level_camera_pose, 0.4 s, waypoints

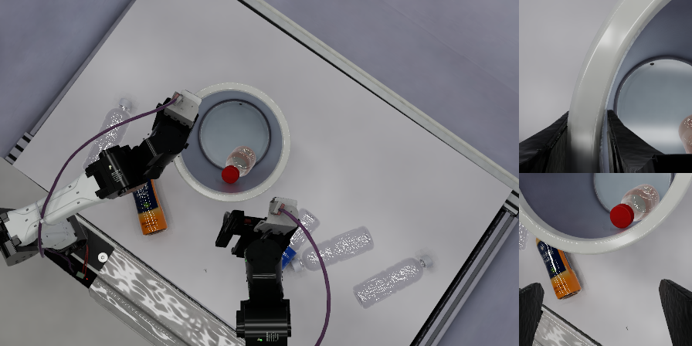R -25 1104 28, -12 57 81, 93 36 -12, 77. L -157 1200 260, 36 47 80, 88 13 -47, 20. Camera 1492, 0 99 10, 100 0 0
R494776257488557581593536488077 L461800315536547580588513453020

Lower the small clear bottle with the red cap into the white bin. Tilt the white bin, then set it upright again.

R494777258488558581593536488077 L459807327539561569586502449000
